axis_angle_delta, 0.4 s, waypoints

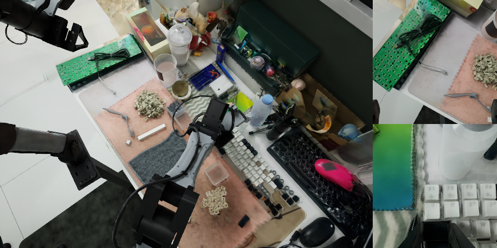R 496 21 19, 56 0 -83, 3 -100 2, 25. L 200 417 308, 38 26 -89, 55 -84 -1, 98. Camera 225 -132 785, 20 31 -93, 84 -55 0

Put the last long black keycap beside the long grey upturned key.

right position: 0.5 0.2 4.0; rotation: -0.85 -0.37 0.39 0.4; gripper: 2.6
left position: -0.1 0.0 0.0; rotation: -0.61 0.18 0.77 0.3
